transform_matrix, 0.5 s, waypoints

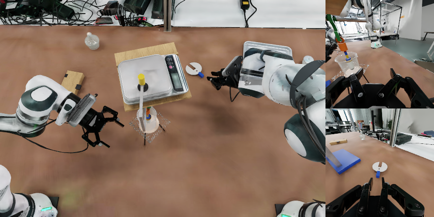R 628 -214 55, 50 64 -58, 78 -62 0, 33. L 259 185 203, -45 -83 -34, -88 48 0, 88. Camera 3 0 1023, 42 2 -91, 3 -100 -1
right matrix: 0.365 0.783 0.503 0.628 0.456 -0.622 0.637 -0.214 0.812 -0.003 -0.584 0.055; gripper: 0.033
left matrix: -0.165 -0.879 -0.448 0.259 -0.302 0.477 -0.825 0.185 0.939 -0.001 -0.344 0.203; gripper: 0.088

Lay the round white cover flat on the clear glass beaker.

right matrix: 0.391 0.744 0.542 0.635 0.431 -0.668 0.606 -0.203 0.813 -0.003 -0.582 0.047; gripper: 0.032
left matrix: -0.163 -0.879 -0.449 0.259 -0.300 0.477 -0.826 0.185 0.940 0.000 -0.342 0.203
